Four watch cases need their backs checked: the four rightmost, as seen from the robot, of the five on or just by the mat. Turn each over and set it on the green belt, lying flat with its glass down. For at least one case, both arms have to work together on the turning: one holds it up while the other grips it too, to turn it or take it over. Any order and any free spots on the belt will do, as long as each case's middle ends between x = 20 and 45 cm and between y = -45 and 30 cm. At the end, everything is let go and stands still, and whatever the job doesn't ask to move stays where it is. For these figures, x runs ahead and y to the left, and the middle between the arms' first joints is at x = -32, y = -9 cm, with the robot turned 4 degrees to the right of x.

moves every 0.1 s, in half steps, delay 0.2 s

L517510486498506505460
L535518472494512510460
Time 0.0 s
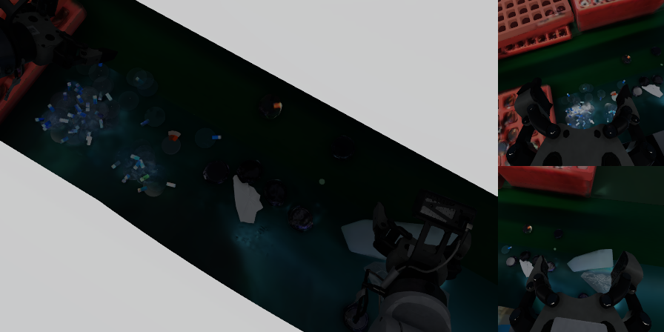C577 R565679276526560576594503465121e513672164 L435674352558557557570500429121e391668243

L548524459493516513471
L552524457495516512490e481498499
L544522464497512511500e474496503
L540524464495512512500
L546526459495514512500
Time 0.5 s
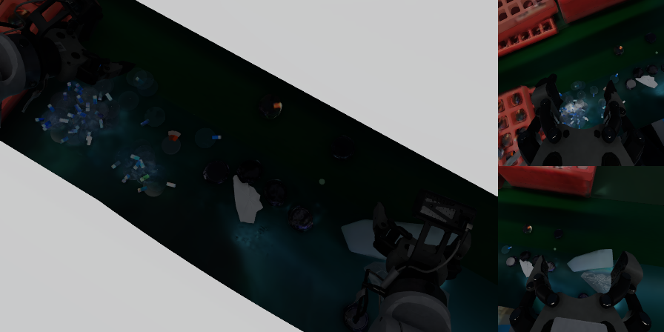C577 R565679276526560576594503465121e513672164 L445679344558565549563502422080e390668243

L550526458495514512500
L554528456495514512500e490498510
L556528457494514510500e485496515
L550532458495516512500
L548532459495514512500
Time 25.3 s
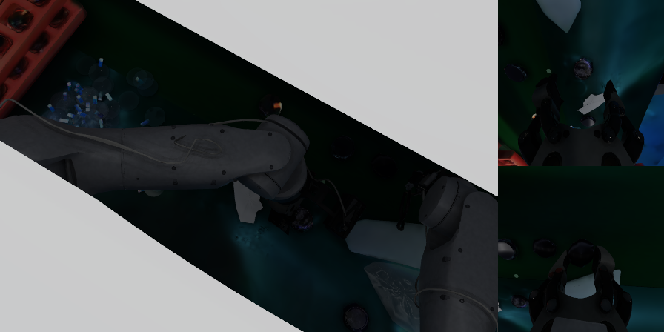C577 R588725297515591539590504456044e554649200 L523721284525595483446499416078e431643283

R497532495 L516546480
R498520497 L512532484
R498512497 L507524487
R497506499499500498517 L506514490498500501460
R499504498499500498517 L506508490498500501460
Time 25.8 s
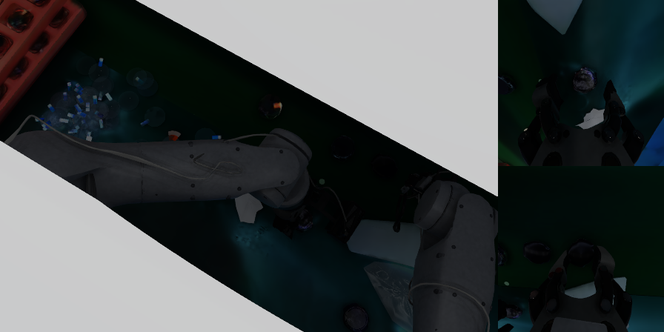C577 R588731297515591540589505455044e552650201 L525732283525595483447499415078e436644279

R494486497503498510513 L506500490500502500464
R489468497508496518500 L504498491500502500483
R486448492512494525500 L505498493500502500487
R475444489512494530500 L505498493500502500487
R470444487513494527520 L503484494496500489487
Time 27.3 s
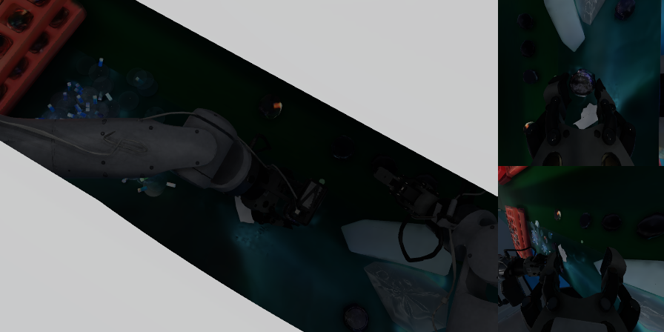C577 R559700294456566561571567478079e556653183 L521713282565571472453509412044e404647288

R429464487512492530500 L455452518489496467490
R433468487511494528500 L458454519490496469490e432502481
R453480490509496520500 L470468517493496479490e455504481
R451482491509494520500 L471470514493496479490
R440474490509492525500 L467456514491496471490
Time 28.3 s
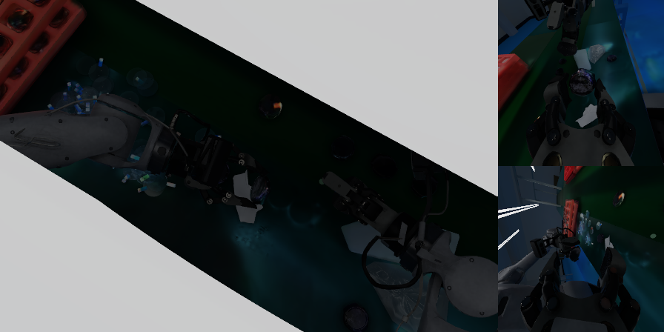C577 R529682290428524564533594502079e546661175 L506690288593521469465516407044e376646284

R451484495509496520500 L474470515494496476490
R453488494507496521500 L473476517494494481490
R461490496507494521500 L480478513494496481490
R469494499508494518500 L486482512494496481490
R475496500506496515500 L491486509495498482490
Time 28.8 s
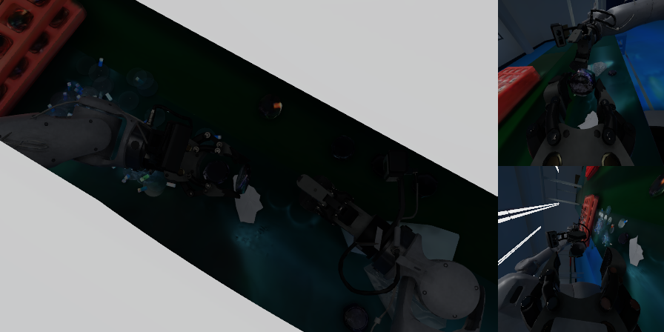C577 R517677289422505562515598510079e542664174 L500681291596499471471516406044e371646281

R477498499502498512500e498500501 L496486505495498487490
R483500498502498508500e505498497 L497490504497498490490
R486504496502496508500 L504490503496498489490
R488500500503496510500 L510494501496498489490
R484502500503498510500 L511494499496498489490
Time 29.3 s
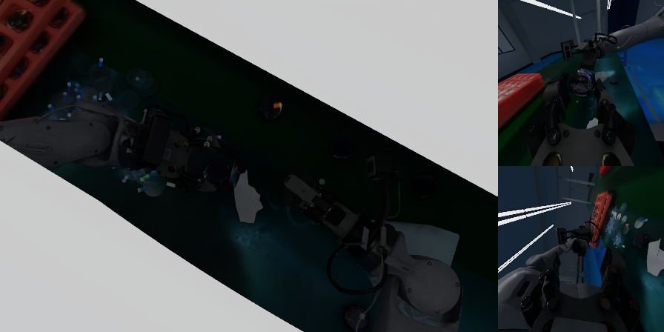C577 R512675289420493560503599516079e539665176 L498678292595485473475515404044e372647279

R484500500504498511500 L509494500496498489490
R488502500502498508500e505498504 L507496501497500490490
R493504499e510494501 L504500500
R499504498
hold
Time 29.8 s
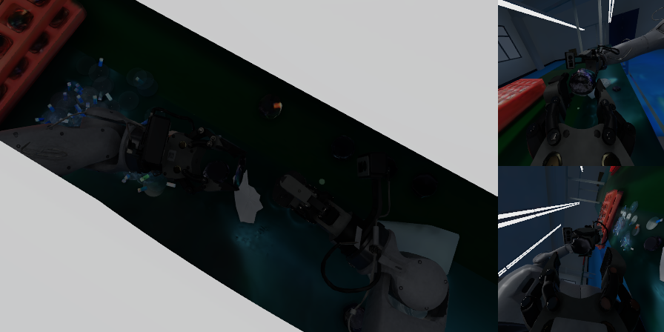C577 R509675289421484559494598519079e537666178 L500676292594475475478515404044e376650278

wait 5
R471498505
R443496509
R431494508
R440494508
R458496507
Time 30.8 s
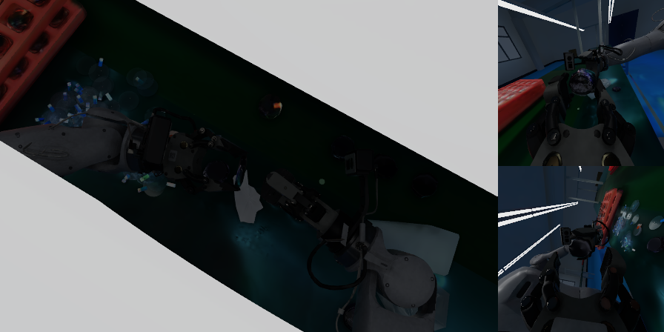C577 R503675290421485559496598519079e537666177 L500676292593475474478515404044e376650278

R471498505
R483498503501498502460
R489498501501498502460
R494498501500500500463
R497498502500500500478
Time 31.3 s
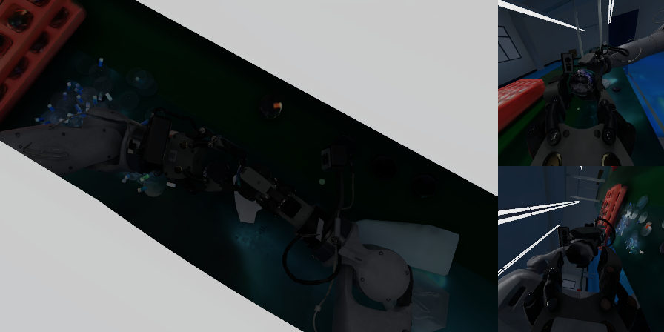C577 R495674292420484558495598519059e534668178 L500676292593475474478515404044e376650278

R497500499500500500478 L499500498500500500536
R497500499500500500478 L497500499500500500536
R511504503496500489490 L484500504500500500529
R528510505495500478490 L470500508501500502510
R543516515496502468490 L473504508490502508500
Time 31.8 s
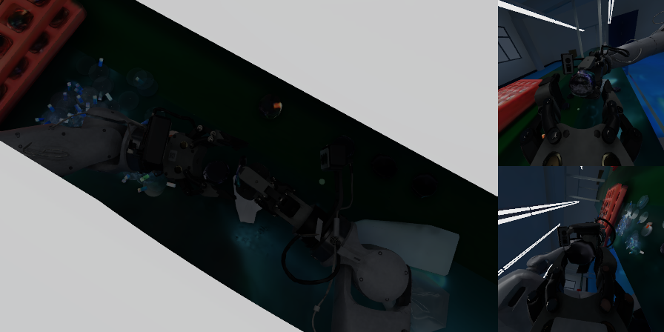C577 R495675292420486558496598518052e534667178 L500676292593474474477515404074e376650278

R546526525493502463490 L483502507480504509500
R544532533493502463490 L487500510472506511500
R544536537493502463490 L485502511467506514500
R541542541490502462490 L484502513468506516500
R539540545490502462490 L484502513469508515500
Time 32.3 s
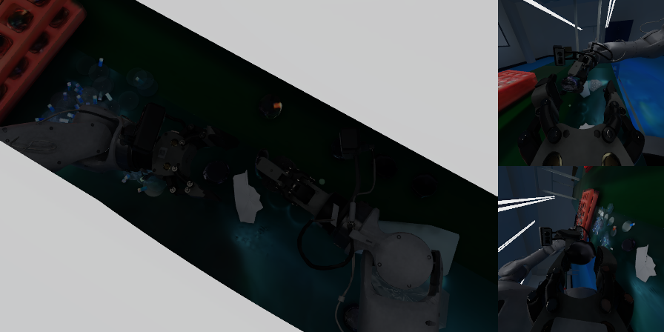C577 R504682297421514559525596511052e541663182 L496676292594477474472496404080e373648279

R534540545493500463490 L485500515468508513500
R532540544494500464490 L488502516467506514500
R529542543491502464490 L487504514468508516500
R527542544491502464490 L487504514468508516500
R523542545491500464490e491486553 L487504518468508516500
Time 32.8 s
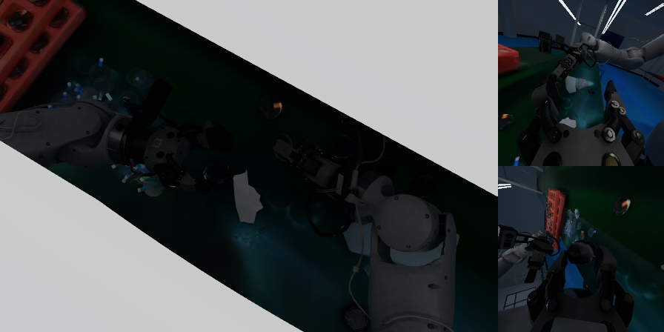C577 R514695307432546557557582503052e546658193 L493677293594480473467462413080e370646280

R523546545491500464490e486486553 L488504516468508516500
R517546543492500465490 L489504518469508515500
R518548540492500465490 L488506516469508515500e504468532
R517550539491500464490 L490506519468508516500e505466534
R516552537491500464490 L491508517468510516500
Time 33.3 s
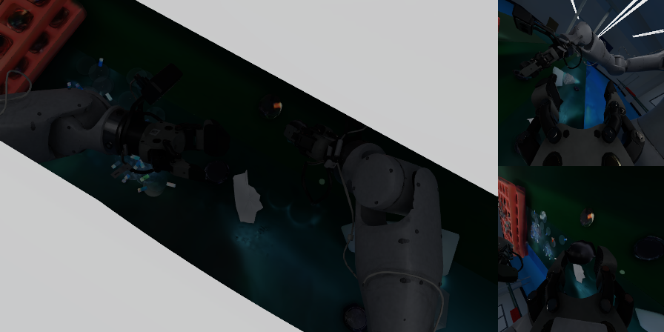C577 R521709318453570553581558496052e544654206 L491677294594483471467433433080e370641284

R509550532493500463490 L492506518468508516500
R506546524493500467490 L493502520469506510500
R499528514495500480490 L497500511481504506500e502508495
R501524511495500478490 L498498513482504508500
R503526510493500474490 L498500513475504509500
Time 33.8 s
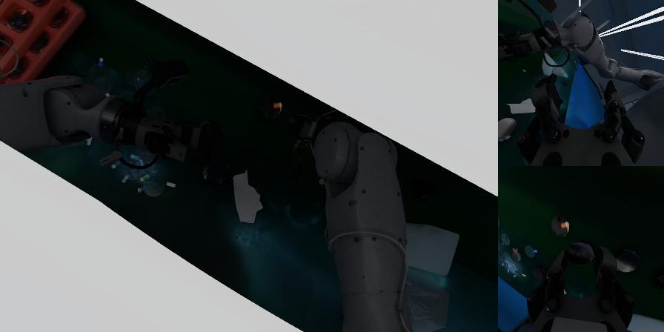C577 R526722325478585548595529492052e538650217 L489679296594487467473413458080e371639287

R496522509495500478490 L497502511480504509500
R498516508496500481490 L496504509478506510500e502508495
R497516504496500481490 L496504509476506511500e501512490
R499512503496500484490 L498498513479502507500
R495510503498498492490 L498500508483504507500
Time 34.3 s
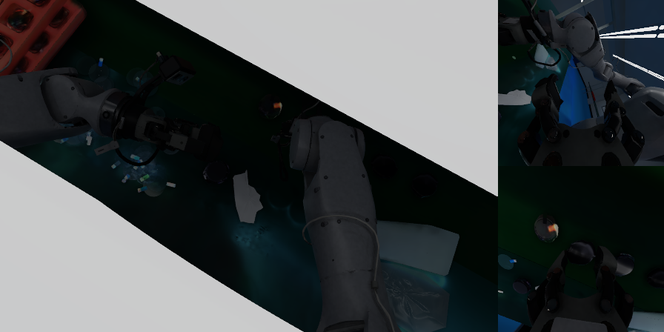C577 R527728326496590543599509490052e533649223 L488678297593488465479405479080e372639288

R499510503 L499500507483504507500
R500512500 L501502506485502506500e502512492
R500510500 L499502503493502504500e500514488
R498506501 L498498505
R498504501 L500500504
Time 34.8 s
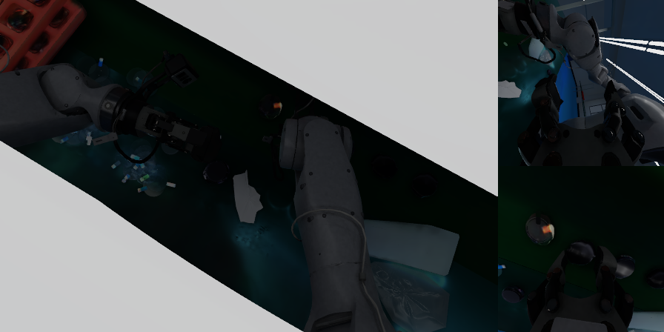C577 R527731326501591542599504490052e530648225 L487678297592488463485401494080e373640287

hold
hold
hold
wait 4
R500500500500500500517
R500500500500500500517
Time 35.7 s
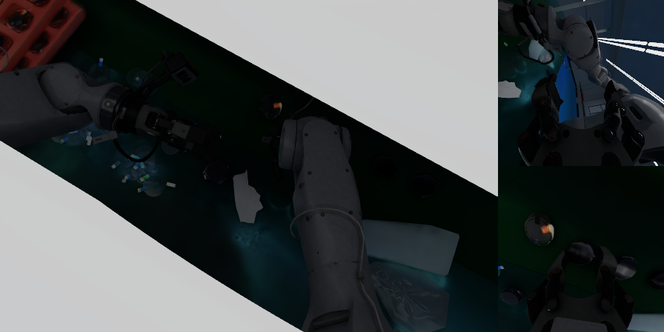C577 R527732326500591542599504491052e529648225 L487678298592488463485401494080e373641286

R500500500500500500513
hold
hold
hold
hold
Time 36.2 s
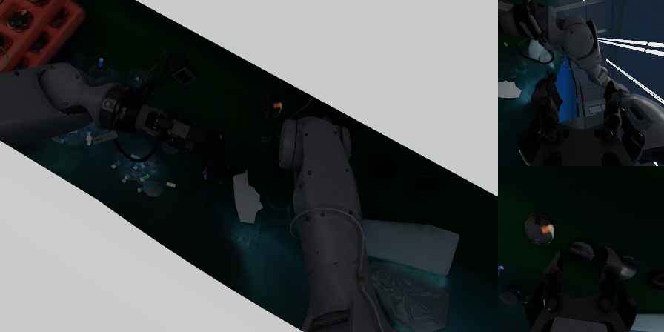C577 R527732326500591542599504491067e531648225 L487678298592488463485401494080e373641286

R502474495500498500500
R503450489498494501500
R514436467497490499500
R524430448499490498500
R525446438499490498511
R526464435497492499511
R525470434497494499507
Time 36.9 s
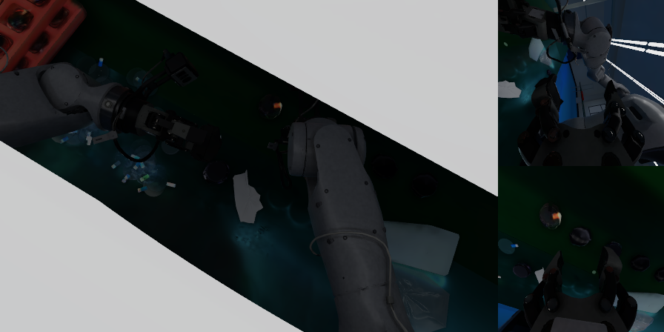C577 R528718319497591541600503499069e541648217 L487678298592488463485401494080e373641286

R520480457
R519486455498496501500
R517484440498494501500
R526482428497492499500
R518490451
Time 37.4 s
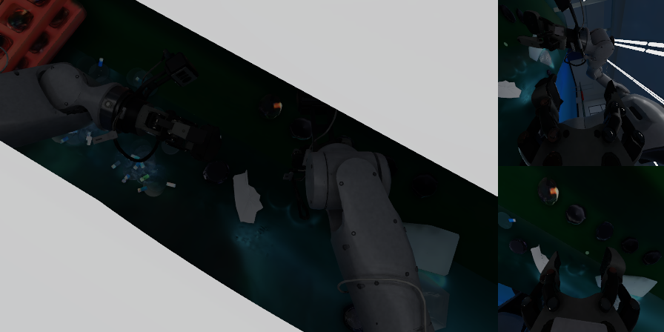C577 R532711306495592539600503505077e552648205 L487678298592488463485401494080e373641286

R519492453497496499500
R518488437498494501500
R525488426497494499500
R518494451
R517496452497496499500
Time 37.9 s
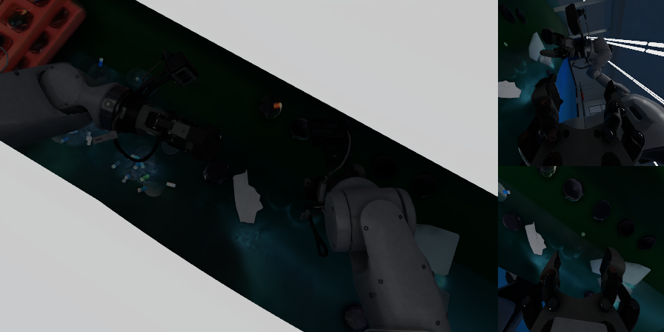C577 R536707292493592538599503511077e559646192 L487678298592488463485401494080e373641286

R517494436498494501500
R526496424497494499500
R519500448
R518500451497496499500
R518498437497492499500
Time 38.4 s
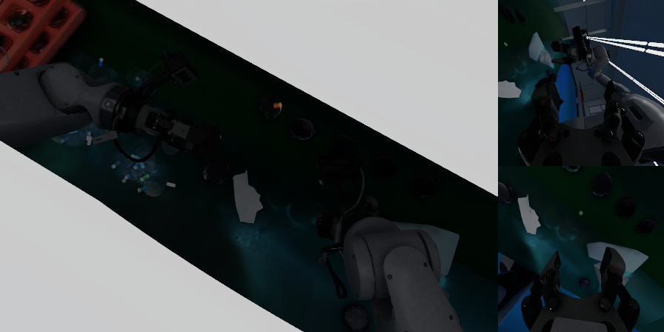C577 R540705278492593536599503516077e565642179 L487678298592488463485401494080e373641286

R526500424496494500500
R517502449
R519504448496496497500
R517502436497492499500
R525506422497494499500
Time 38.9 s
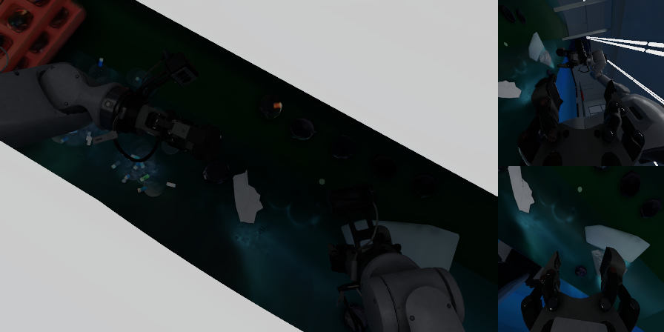C577 R544705265489593534598503521077e568636167 L487678298592488463485401494080e373641286

R519504448
R518508446495496498500
R516510438497492499500
R523514423495494498500
R517510445
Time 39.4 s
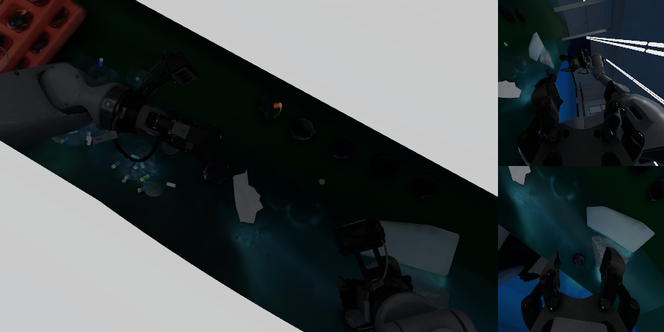C577 R548706252488594533596503527077e570626156 L487678298592488463485401494080e373641286

R516516447496496500500
R513520442498492501500
R519524432495494498500
R512514456
R508518468496496497500
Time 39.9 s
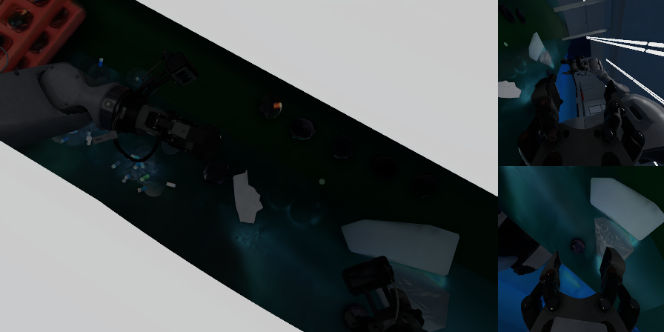C577 R552709238486594531594504533077e570616147 L487678298592488463485401494080e373641286

R505524472497494499500
R506526469496496500500
R507520476497496499500
R506514483
R505514488497498499500
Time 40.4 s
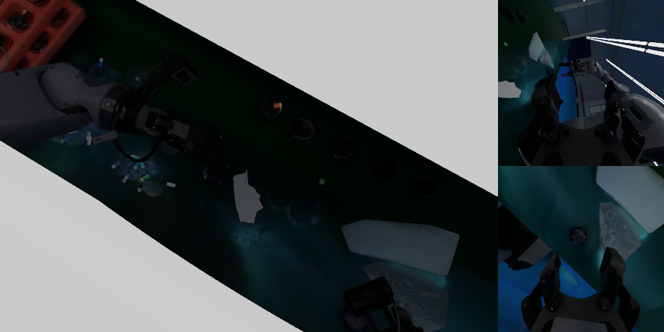C577 R553714231485595529593503537077e570612145 L487678298592488463485401494080e373641286

R502516492
R498516497498496501500
R496516497
R499516498498498501500
R498512497
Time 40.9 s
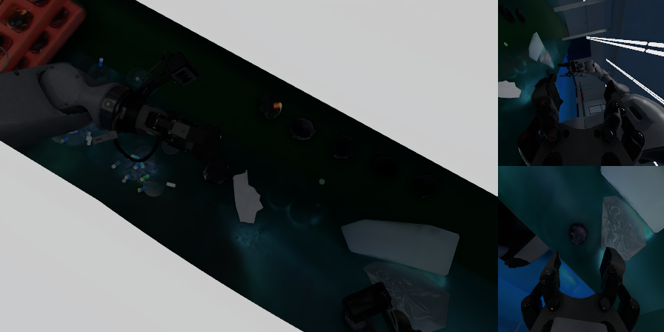C577 R554717229485595527592503540077e570613145 L487678298592488463485401494080e373641286

R498506497
R498502497
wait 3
R490524506
R481548515
R476554518
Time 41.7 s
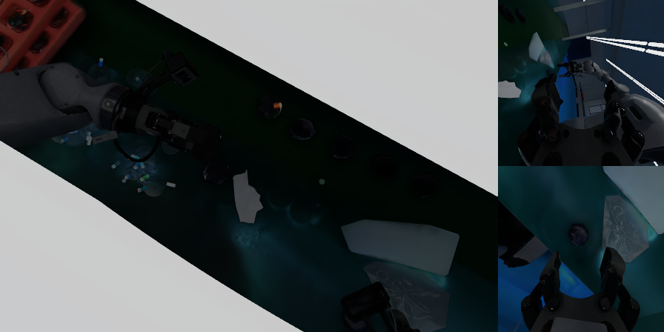C577 R554720229484595526591504540077e569615146 L487678298592488463485401494080e373641286

R479548516
R488536511
R493526508 Le498512488
R497516506500500500460 Le498512488
R497508504500500500460
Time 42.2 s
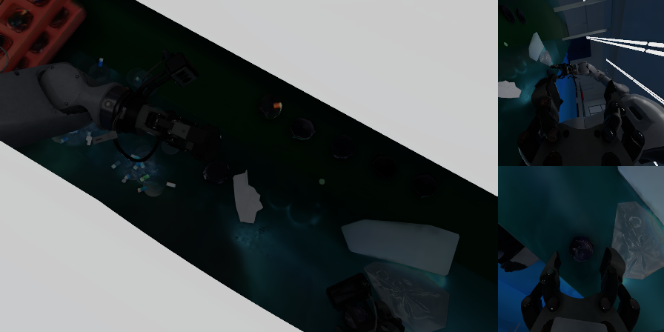C577 R550731233484595526591504540077e568625150 L487678298592488463485401494080e373641286

R498504501500500500465
R500502500500500500483
R500502500500500500487
R500502500500500500487
R496480505510496506487
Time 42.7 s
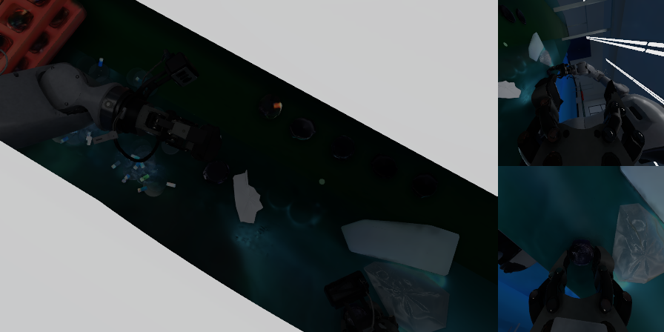C577 R549732233484595526591504540043e568626150 L487678298592488464485401494080e373642285

R493458508519494510490
R491442512525494511490
R484438520526492513490
R489458513517494509490
R486462519517496509490 Le499510489
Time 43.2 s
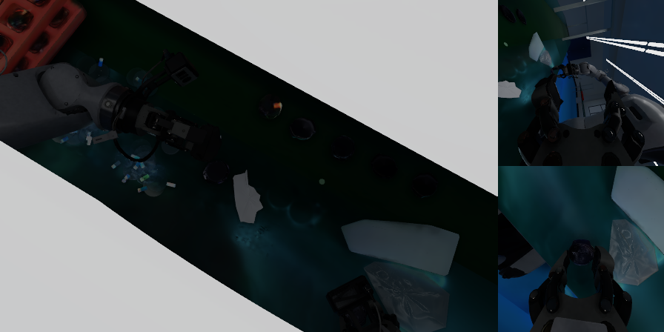C577 R546723237475589539589505545043e569620147 L487678298592488464485401494080e373643285

R473452529521494513490 Le498512488
R473454529519494510490
R474456531519494510490
R466454537523492512490
R471460534519494510490
